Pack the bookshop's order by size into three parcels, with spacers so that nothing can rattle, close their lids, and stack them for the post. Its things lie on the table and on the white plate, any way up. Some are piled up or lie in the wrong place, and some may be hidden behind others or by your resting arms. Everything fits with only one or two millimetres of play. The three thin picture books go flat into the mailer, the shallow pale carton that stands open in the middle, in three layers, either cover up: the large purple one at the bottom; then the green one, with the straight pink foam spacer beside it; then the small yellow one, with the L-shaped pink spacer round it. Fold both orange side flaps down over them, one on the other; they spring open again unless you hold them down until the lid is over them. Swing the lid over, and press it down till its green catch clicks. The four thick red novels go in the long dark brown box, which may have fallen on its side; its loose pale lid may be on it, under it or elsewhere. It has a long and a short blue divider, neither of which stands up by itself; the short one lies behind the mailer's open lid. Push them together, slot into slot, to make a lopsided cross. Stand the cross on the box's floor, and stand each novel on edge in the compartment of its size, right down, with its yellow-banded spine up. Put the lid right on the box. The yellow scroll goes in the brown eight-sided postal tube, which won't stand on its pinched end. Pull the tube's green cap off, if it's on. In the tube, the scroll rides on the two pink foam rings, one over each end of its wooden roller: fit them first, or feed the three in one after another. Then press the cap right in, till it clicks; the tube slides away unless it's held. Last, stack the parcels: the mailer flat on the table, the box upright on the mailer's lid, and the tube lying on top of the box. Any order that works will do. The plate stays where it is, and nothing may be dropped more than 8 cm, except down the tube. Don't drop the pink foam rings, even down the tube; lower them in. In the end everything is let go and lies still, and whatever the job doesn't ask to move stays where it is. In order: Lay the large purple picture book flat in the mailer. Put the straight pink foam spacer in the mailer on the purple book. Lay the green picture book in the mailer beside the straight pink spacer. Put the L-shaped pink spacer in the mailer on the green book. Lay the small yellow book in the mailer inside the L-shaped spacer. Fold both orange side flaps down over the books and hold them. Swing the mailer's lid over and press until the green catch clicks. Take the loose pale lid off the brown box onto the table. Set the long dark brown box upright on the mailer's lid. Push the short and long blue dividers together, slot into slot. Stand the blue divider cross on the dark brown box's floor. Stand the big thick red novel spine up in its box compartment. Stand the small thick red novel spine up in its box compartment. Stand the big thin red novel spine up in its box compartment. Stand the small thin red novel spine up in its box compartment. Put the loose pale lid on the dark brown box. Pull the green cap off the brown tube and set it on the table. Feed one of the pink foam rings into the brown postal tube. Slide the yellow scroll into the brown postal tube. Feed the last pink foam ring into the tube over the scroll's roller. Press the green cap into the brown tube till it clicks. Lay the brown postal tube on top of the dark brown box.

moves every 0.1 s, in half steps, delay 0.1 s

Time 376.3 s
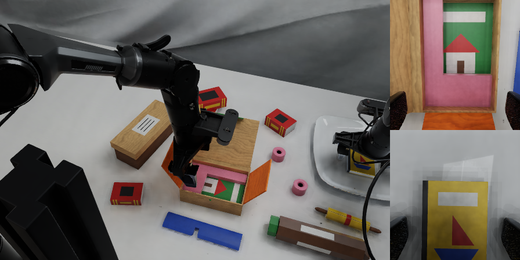C545 R598649374510594532596500470086 L503635357518598495471501404090

R500500500499500498461
R498500501500502500476
R500500500500502500490
R500500500500500500490
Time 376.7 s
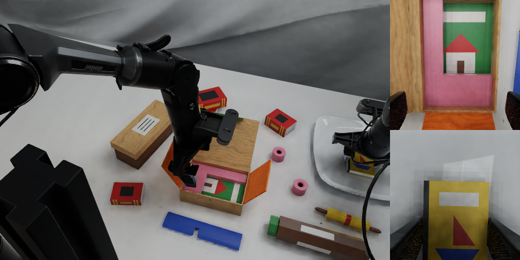C545 R597649374510594532596500470057 L503635357518598495471501404090

R500500500500500500491
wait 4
R499486498 L496488512503498497500
R499472498 L491474522505494496500
R489428504509494497490 L476450546509486490500
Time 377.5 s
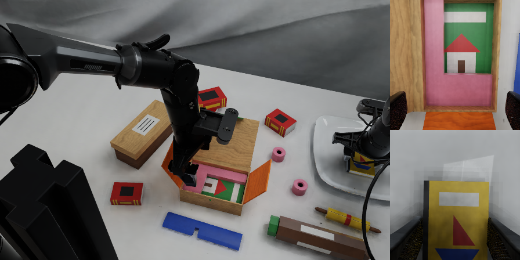C545 R597649374510594532595500470057 L502634357518598496471502404090

R479386507517488494490 L462432564514480485500
R467356507524482490490 L449426574514474485500
R456354500524480490490 L440430578514472485500
R429376490518468492490 L428446580511470490500
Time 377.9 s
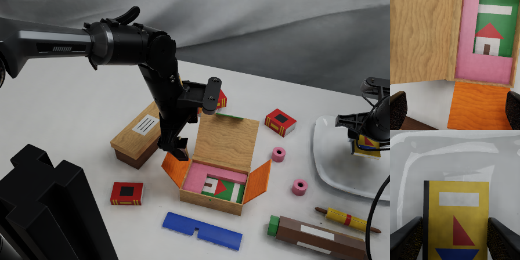C545 R595632377512590543597498476057 L496623367526596505483510402090

R408396485512458492490 L420460580508468493500
R385424478505444490490 L413480580505466496500
R368440473502438489490 L408492578501464497500
R360460467500432487490 L406512570496466501500
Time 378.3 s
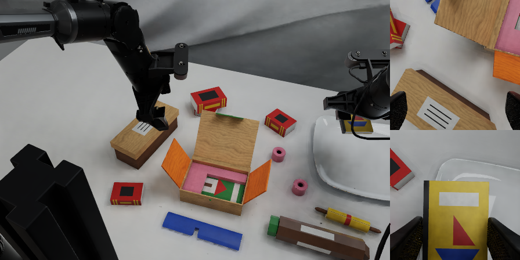C545 R580615376506585553600493500057 L483616381528595515502515401090

R359472464498430488490 L406524566492466503500
R361484459496428489490 L418532551491472503500
R364488453496428489490 L431538540491478503500
R366496448497428491490 L454532526492484503500
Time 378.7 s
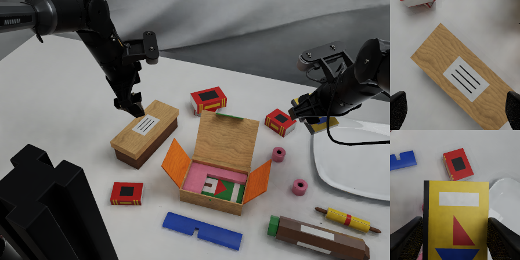C545 R557611372491585552591486538057 L468618391525595518520513403090

R369500443497428491490 L472526516494490502500
R373510438496428493490 L486518507496496501500
R376516434496428493490 L495514504
R383536430489430493490 L499512503
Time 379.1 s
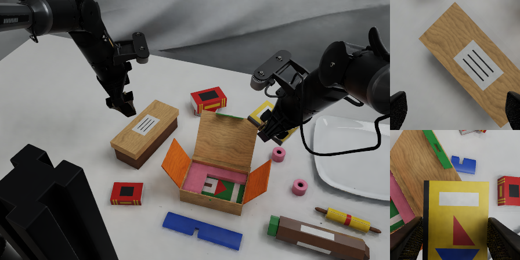C545 R536612365476586544568482571057 L463621394523596517525511404090

R389554430485430494490 L499512503
R414588439477444495490 L499510503
R437618445468458494490 L501510502
R461616454468472494490 L501508502
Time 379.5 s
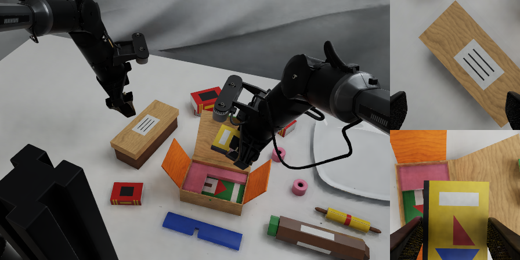C545 R519620357466590529538485591057 L463621394522596516525511404090

R476602460471480495490 L501504502
R485568467478488497490
R488546472483492499490
R493522479487496500490
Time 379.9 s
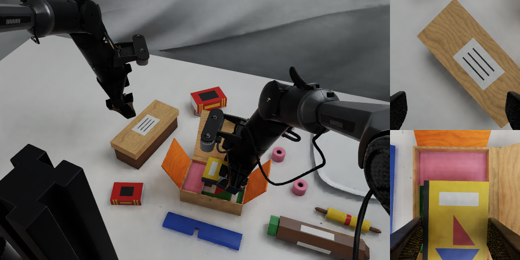C545 R515636353468594514528496596057 L463622394522596516525510404090

R495510485492496503490
R495504487494498502490
R496502489
R496502489
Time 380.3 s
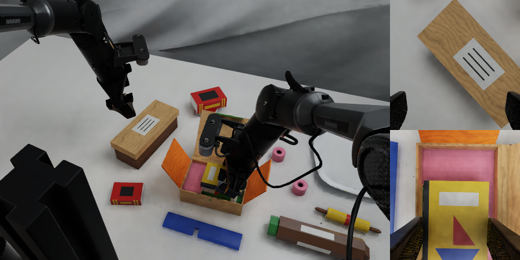C545 R514637352468594512527497596057 L463622394522596516525510404090

R498502488
R499502490
R499502492
R500502494
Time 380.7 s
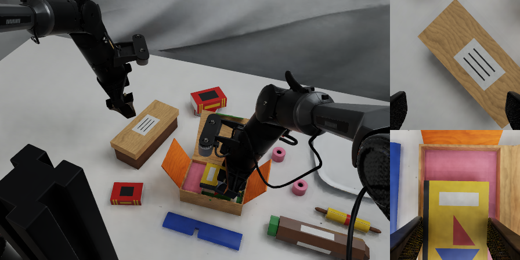C545 R514637351467594511527499596057 L463622394522596516525510404090

R501502496
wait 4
R500508500
R500516500
R500520500
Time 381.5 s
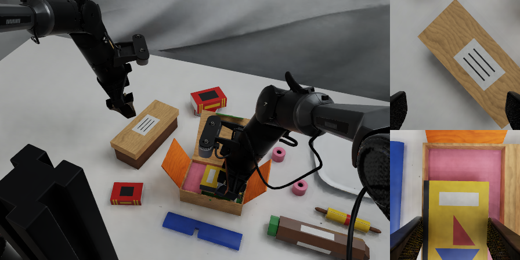C545 R514638350467594509527500596057 L463622394522596516525510404090

R501520502
R503512503
R508506504
R510504499
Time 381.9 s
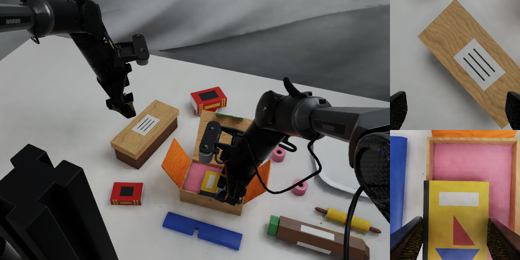C545 R514640349467594508526501597057 L463622394522596516525510404090

R509504495
R509504495
R509504497
R508506497
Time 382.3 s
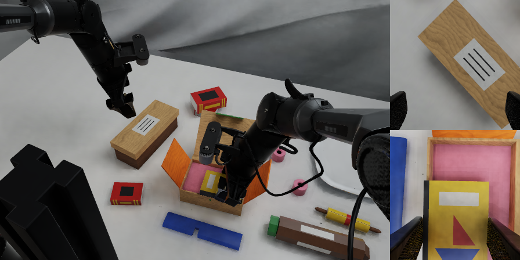C545 R514640349466594509526500597057 L463622394522596516525510404090

R508506497
R508506497
R508506497
R508504497
R506504498
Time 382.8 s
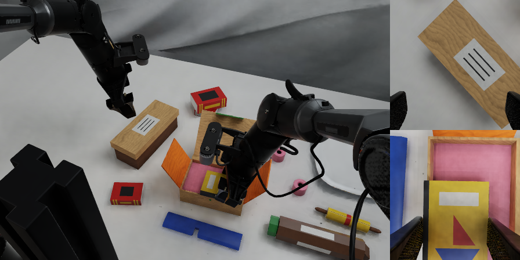C545 R514640349466594510526500596057 L463622394522596516525510404090

R506504498
R504504499
R504504499
R502504499
R502504499
hold
R502502499499500498514
R502502499499500498513
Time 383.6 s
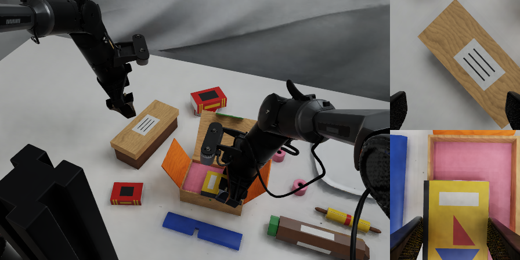C545 R515640348467594509527500596059 L463622394522596516525510404090

R501500502500500500508
R494490508
R491486511
R491488510
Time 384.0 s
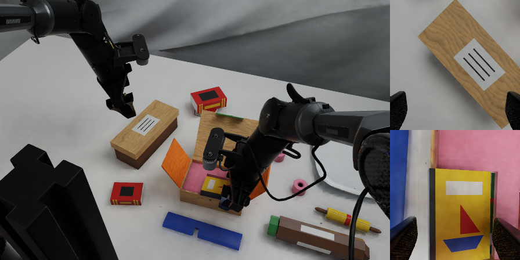C545 R516642347468595507526501597069 L463622394522596516525510404090

R491488510
R494490508
R496492506
R496496501
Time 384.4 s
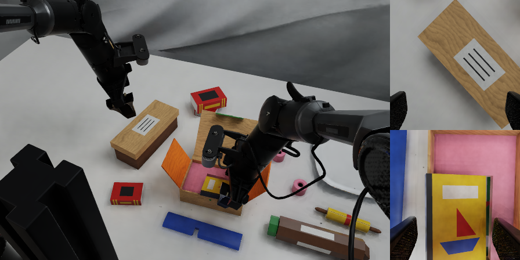C545 R516642348467594508526500596069 L463622394522596516525510404090

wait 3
R497486499
R497474499
R499452498
R501434497
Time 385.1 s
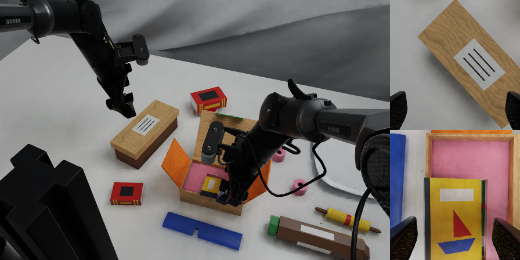C545 R515639349467594510527499596069 L463622394522596516525510404090

R468456507501498508460
R437484515504498518460
R422508520505498521460
R421522523505500521465
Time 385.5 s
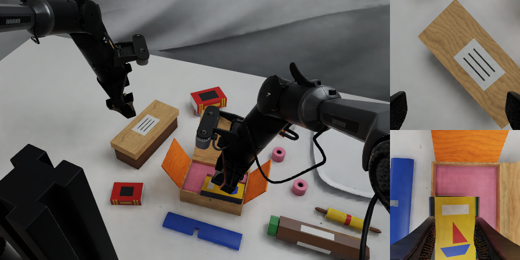C545 R510631350461591511527499596029 L463622394522596516525510404090

R441524520503500516478
R461520515504500511500
R480514509502500506500
R489510506
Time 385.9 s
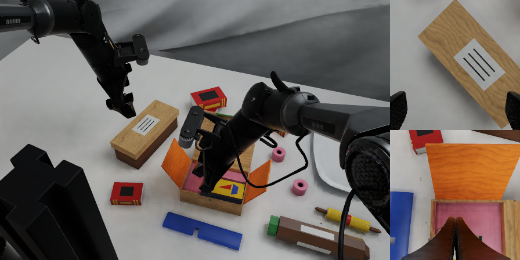C545 R501634353453587513528500596000 L463622394522596516525510404090

R497510503
R499510503
R499510503
R499510503
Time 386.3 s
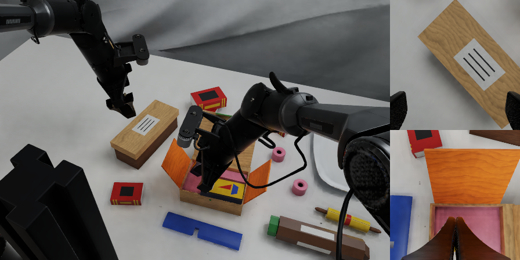C545 R500634353452587514528500596000 L463622394522596516525510404090

R498508501
R498504501
hold
hold
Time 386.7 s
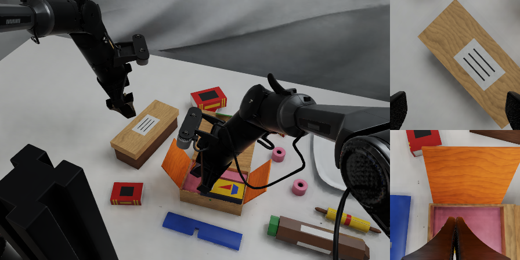C545 R500635354453587514527500596000 L463622394522596516525510404090

hold
R500516500
R503528501
R502528499
R503530497
R504530494500500500500
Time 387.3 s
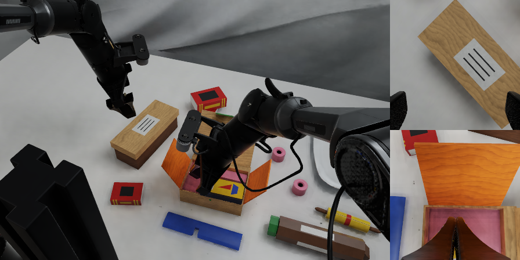C545 R499638355452587514527499596000 L463622394522596516525510404090

R504528494
R504528494
R504518494
R504512494
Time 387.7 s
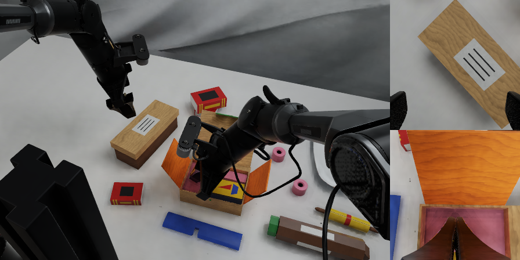C545 R499641355452586515527498596000 L463622394522596516525510404090

R510508492
R514506491
R518506490
R520504489
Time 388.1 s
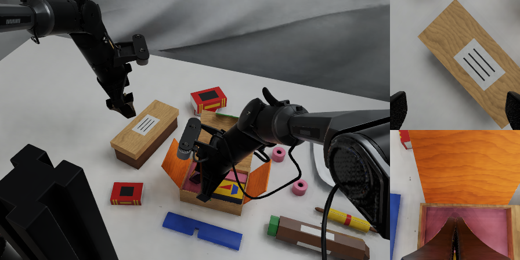C545 R499642354452586515526498596000 L463622394522596516525510404090

R519502494
R515500495
R509496497
R509496497
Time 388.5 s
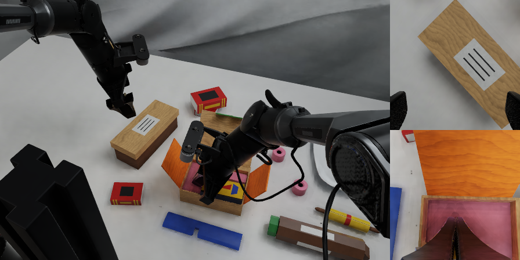C545 R501643353452587514526499597000 L463622394522596516525510404090

R509496497
R509496497
R508496497
R506498498
hold
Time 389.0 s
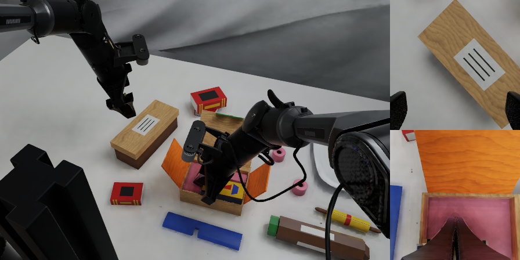C545 R502643353452587514527499596000 L463622394522596516525510404090

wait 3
R494492500
R487484500
R485458501
R486434503
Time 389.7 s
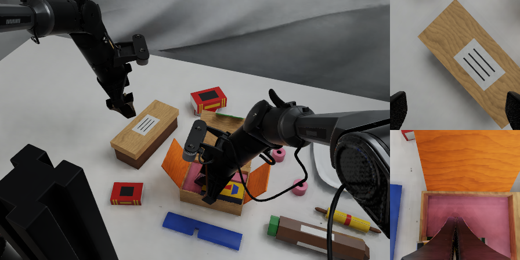C545 R502642353452587515528499596000 L463622394522596516525510404090

R513440489494498502540
R542460475488496502540
R560486465484496503540
R567502462482498504540
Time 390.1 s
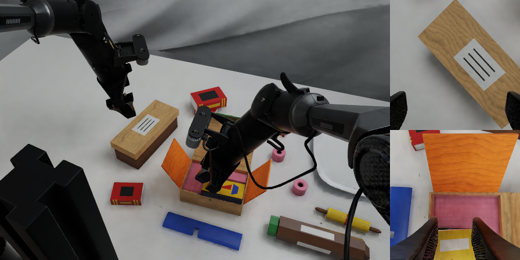C545 R505633352451586513528502596038 L463622394522596516525510404090

R550506466486498503540
R531502473489498504530
R511498483495498504513
R501496491
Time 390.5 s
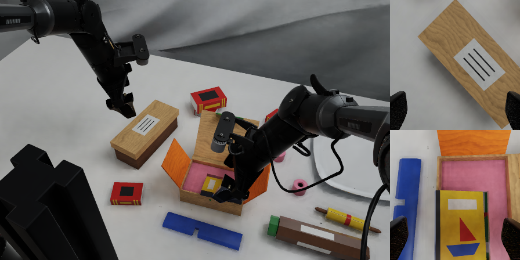C545 R514634348451587507528508596088 L463622394522596516525510404090

R496496495
R494498496
R496498495
R496498495
R497498497
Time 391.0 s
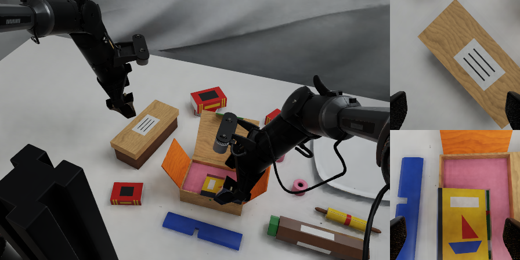C545 R514634347450586507528509596089 L463622394522596516525510404090

R497498497
hold
hold
hold
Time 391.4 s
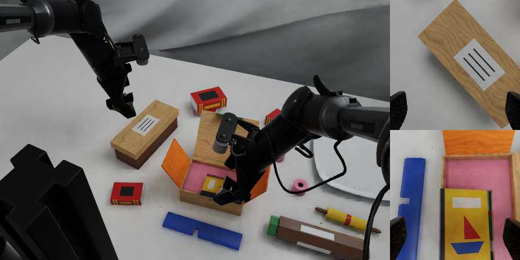C545 R514634347450586506527509596089 L463622394522596516525510404090

hold
R498514501
R498526501
R498528501
R499536504
R501538504
